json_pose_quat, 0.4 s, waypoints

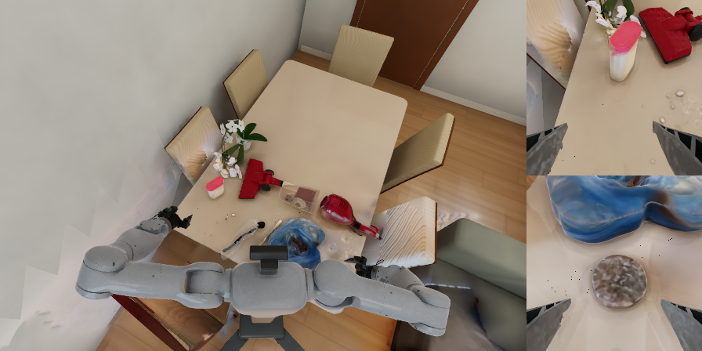R 133 -374 40, 31 65 -70, 90 -43 0, 76. L 357 368 176, 65 -28 -70, -39 -92 0, 74. Camera -146 38 1389, 50 -3 -86, -1 -100 2
{"right": {"position": [0.133, -0.374, 0.040], "rotation": [0.208, -0.780, -0.491, -0.330], "gripper": 0.076}, "left": {"position": [0.357, 0.368, 0.176], "rotation": [0.079, 0.904, -0.184, 0.377], "gripper": 0.074}}

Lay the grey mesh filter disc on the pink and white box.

{"right": {"position": [0.150, -0.341, 0.014], "rotation": [0.211, -0.777, -0.495, -0.327]}, "left": {"gripper": 0.075}}
